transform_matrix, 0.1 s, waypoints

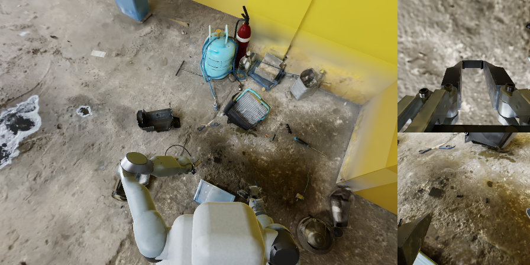R 305 -218 239, 81 10 -57, 13 -99 1, 101. L 417 115 61, 14 -15 -98, -74 -67 0, 23. Camera 53 53 1548, 40 2 -92, 2 -100 -1
right matrix: 0.565 0.133 0.814 0.305 0.083 -0.991 0.105 -0.218 0.821 0.009 -0.571 0.239; gripper: 0.101
left matrix: 0.656 -0.741 0.141 0.417 -0.726 -0.671 -0.151 0.115 0.207 -0.003 -0.978 0.061; gripper: 0.023

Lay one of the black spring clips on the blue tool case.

left matrix: 0.473 -0.875 0.102 0.374 -0.857 -0.484 -0.178 0.100 0.206 -0.003 -0.979 0.073; gripper: 0.016
